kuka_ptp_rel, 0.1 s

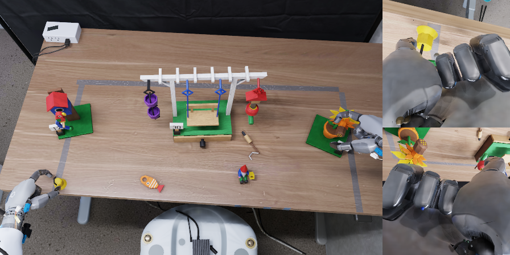R joints -81 -38 44 -125 -9 -2 58, 438 -363 279, 12 52 -85, -95 30 5, 66, tips -54 -127 238, -52 -204 238, -20 -146 137, 1 -146 132, 19 -154 122. L joints 95 12 -43 -100 33 -23 -22, 321 504 38, 42 -43 -80, 71 70 0, 43, tips -38 144 234, -37 197 235, -8 146 136, 12 148 130, 31 153 121. Camera 26 25 1133, 43 2 -90, 5 -100 0

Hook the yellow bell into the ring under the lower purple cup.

R: GRIP(67.4)
L: PTP_REL {A1 -0.18, A2 -0.05, A3 0.25, A4 0.25, A5 0.30, A6 -0.02, A7 0.27}
L: GRIP(42.0)
